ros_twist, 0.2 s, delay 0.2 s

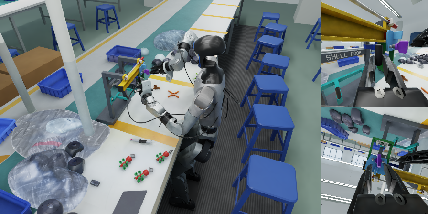R 321 -77 268, 89 -16 -44, 4 97 -26, 23. L 375 -6 233, 65 -69 33, -73 -69 -1, 14. Camera -34 966 893, 22 -75 -63, -96 -28 0

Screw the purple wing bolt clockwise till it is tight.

right_twist: {linear: {x: 0.039, y: -0.005, z: -0.017}, angular: {x: 0.00, y: -0.01, z: 0.02}}
right_gripper: {position: 0.022}
left_twist: {linear: {x: 0.000, y: 0.000, z: 0.000}, angular: {x: 0.00, y: 0.00, z: 0.00}}
left_gripper: {position: 0.000}
